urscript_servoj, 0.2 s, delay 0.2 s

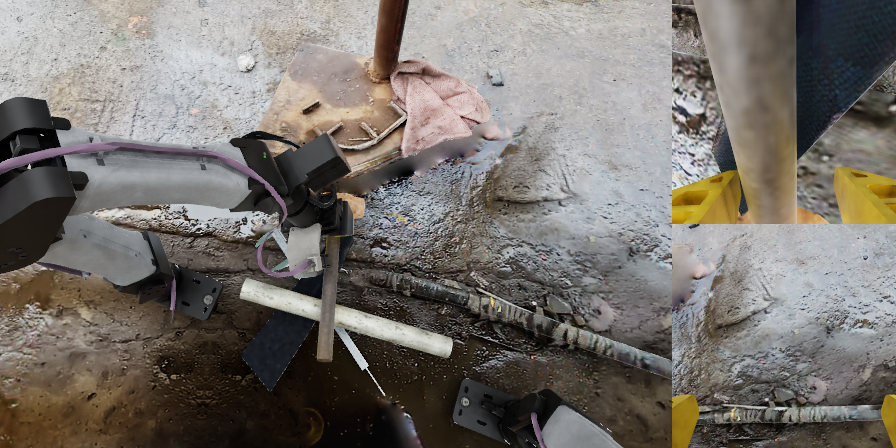R joints -14 77 98 -83 -7 -10, 274 -355 325, 49 1 -87, -2 -100 -2, 94. L joints -43 88 41 -24 17 113, 180 73 34, 2 -41 -91, -35 85 -39, 48. Camera 15 -5 708, 26 10 -96, 36 -93 -1
servoj([-0.2357, 1.3357, 1.7102, -1.4481, -0.1198, -0.1797]) # right
rq_move(0) # right
servoj([-0.7592, 1.5387, 0.7078, -0.4248, 0.2906, 1.9685]) # left
rq_move(125) # left

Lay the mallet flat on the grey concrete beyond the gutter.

servoj([-0.7595, 1.5347, 0.7070, -0.3884, 0.2590, 1.9562]) # left
rq_move(137) # left
